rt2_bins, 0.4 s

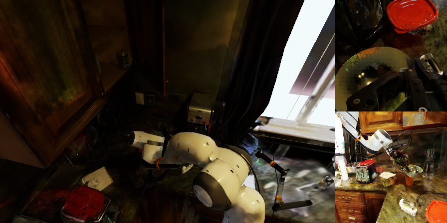R 566 -46 215, 8 -76 -64, -99 1 -14, 8. Camera -63 316 1062, 70 -35 -62, -45 -89 0

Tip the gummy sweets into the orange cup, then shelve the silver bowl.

0 143 162 124 137 128 126 255
